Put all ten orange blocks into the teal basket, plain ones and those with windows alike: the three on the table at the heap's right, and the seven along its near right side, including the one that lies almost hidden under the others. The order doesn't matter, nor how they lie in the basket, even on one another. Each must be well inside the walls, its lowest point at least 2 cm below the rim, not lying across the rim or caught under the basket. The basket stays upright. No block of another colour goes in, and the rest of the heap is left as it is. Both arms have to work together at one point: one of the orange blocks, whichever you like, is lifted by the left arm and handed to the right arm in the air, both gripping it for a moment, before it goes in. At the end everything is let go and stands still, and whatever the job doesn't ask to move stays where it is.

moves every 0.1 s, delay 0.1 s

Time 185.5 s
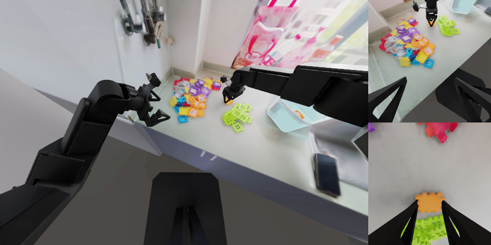C559 R569619360501600499586500551047e605535301 L482581314563570534547500412099e402586251

R501502499500500500505
R501502499
R501502500
R501502499
R501502499
R501502499
R501502499
R501502499
R501502499
R501502499
R501502499
R501502499
R501502499
R501502499
R501502499
R501502499
R501502499
R503498500
R504494501
R505486503
R505480504
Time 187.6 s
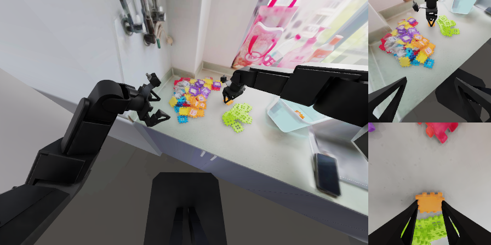C559 R569619360501600498586500551047e605534300 L482581314563570534547500412099e402586251

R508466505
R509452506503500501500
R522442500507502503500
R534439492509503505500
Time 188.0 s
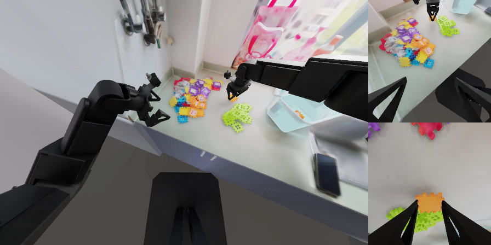C559 R575607360502600499587499550047e612528296 L482581314563570534547500412099e402586250

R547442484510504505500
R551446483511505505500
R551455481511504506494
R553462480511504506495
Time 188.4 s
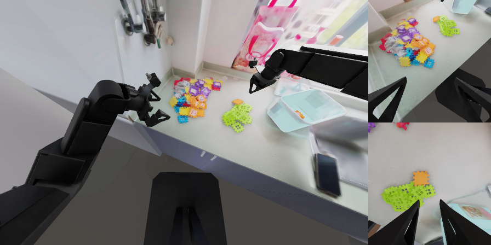C559 R597591352497599510590499543039e629519280 L482581314563570534547500412099e403586251

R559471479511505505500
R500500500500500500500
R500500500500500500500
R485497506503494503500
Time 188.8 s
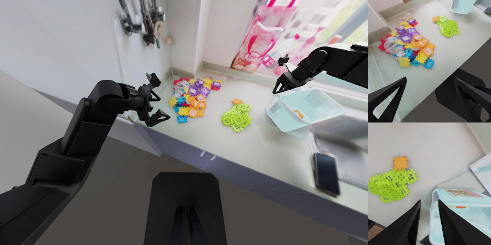C559 R607588349495599515592499540036e637516269 L483581314563570533546500411099e402586250

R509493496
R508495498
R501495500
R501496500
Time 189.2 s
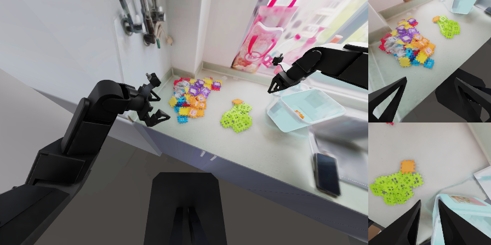C559 R608588348494599516591499541036e637517270 L482581314563570534547500412099e403586250

R501496500
R492499503500501500540
R484504506498501499540
R463513511495498498529
R445520518493497498510
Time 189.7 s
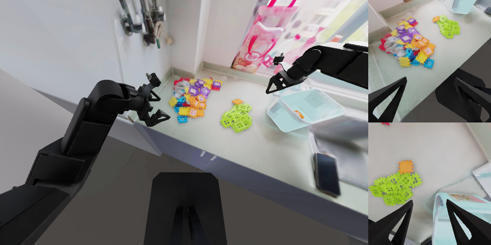C559 R607587349496599514593498537072e635517272 L483581314563570534547500412099e403586251

R438527520492496497500
R443531517491498497500
R462533512493499497500
R478532507496499498500
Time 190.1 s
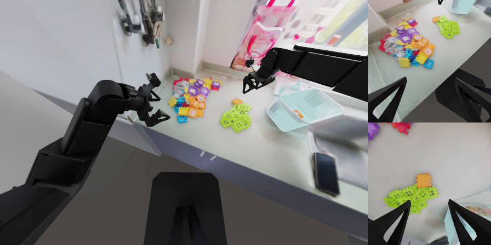C559 R583597357499600504591500541078e622522288 L482581314563570534547500412099e402586250

R495527502
R501522500
R500518501
R497517501e491502507
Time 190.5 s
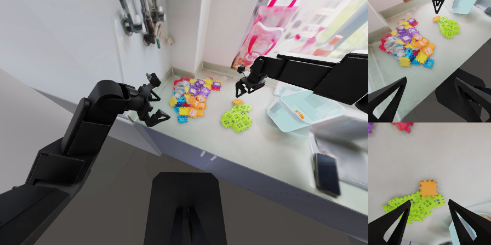C559 R583604357500600502592500539078e618526292 L482581314563570534547500412099e402586250

R496513500e492500507
R496506500
R496499504
R495498505
